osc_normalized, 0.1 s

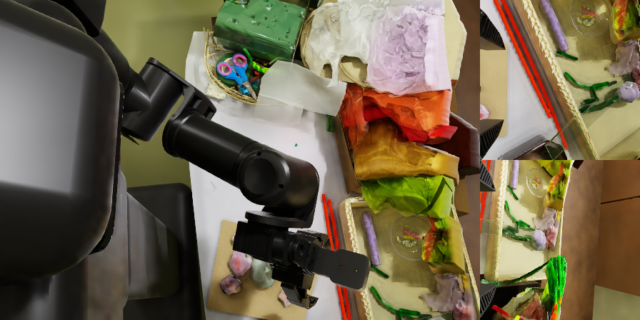R 362 -233 239, 78 11 -61, 13 -99 -1, 94. L 351 -82 98, 41 -20 -89, -42 -91 1, 78. Camera 206 -96 922, 3 29 -96, 100 -9 0

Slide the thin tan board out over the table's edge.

[0.000, 0.000, 0.000, 0.000, 0.000, 0.000, -1.00, 0.010, -0.049, -0.069, 0.029, 0.098, -0.007, -0.19]
